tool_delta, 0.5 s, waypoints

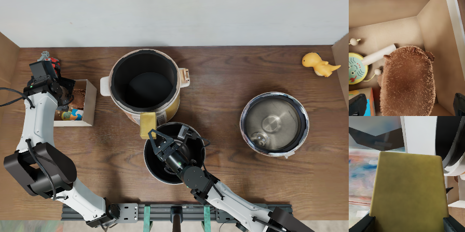R -77 596 116, -67 -11 73, -7 99 9, 47. L -456 742 304, -32 90 31, 23 -25 94, 79. Camera 858, -1 96 27, 100 1 0

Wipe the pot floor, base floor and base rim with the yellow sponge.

R481503510502497524496 L509491438497502500501
